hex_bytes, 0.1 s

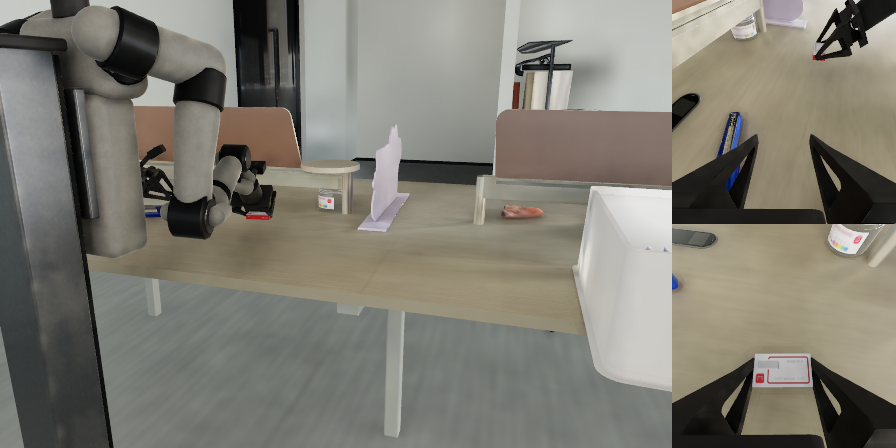R -209 337 1336, 9 72 69, 99 -1 -12, 64. L -477 302 1421, 83 56 5, 5 0 -100, 64. Camera 389, 0 26 96, 100 0 0

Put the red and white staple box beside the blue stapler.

80771C8538567F57BC52C82784685A7DF7ED80A4A1
